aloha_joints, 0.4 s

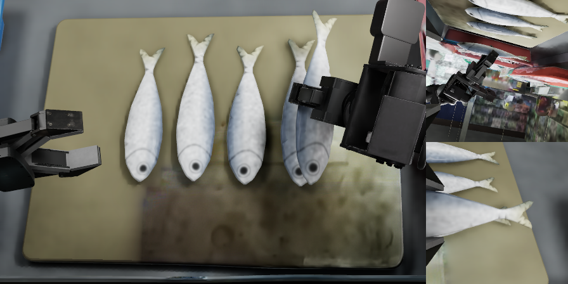R joints -63 -50 87 -117 -132 1 -53, 441 -62 897, 42 34 -84, -11 -90 -42, 55. L joints -14 73 -32 -89 143 66 -20, 353 221 996, 22 -97 -7, 22 -2 97, 72. Camera 153 -2 1624, 30 11 -95, 3 -99 -10
[-0.247, 1.272, -0.562, -1.557, 2.499, 1.144, -0.355, 0.68, -1.105, -0.866, 1.516, -2.036, -2.305, 0.011, -0.929, 0.51]

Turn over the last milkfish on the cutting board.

[-0.246, 1.287, -0.553, -1.528, 2.477, 1.176, -0.388, 0.68, -1.165, -0.836, 1.555, -1.983, -2.282, 0.103, -1.034, 0.46]
